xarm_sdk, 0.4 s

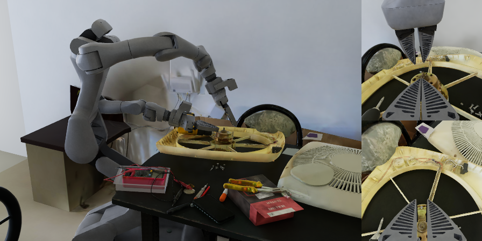R 606 132 158, 47 -4 -88, 20 -97 15, 22. L 521 122 123, 97 1 -25, 1 -100 0, 0. Camera 549 -1764 855, -10 93 -34, 99 11 0
right.set_servo_cartesian([605.9, 132.1, 157.9, 170.2, -26.4, 15.9])
right.set_gripper_position(159)
left.set_servo_cartesian([520.9, 121.7, 123.3, -179.7, -75.7, 0.2])
left.set_gripper_position(0)

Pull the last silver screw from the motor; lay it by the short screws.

right.set_servo_cartesian([606.2, 131.3, 148.9, 170.2, -26.4, 15.4])
right.set_gripper_position(164)
left.set_servo_cartesian([518.9, 120.8, 117.7, -180.0, -74.9, 0.2])
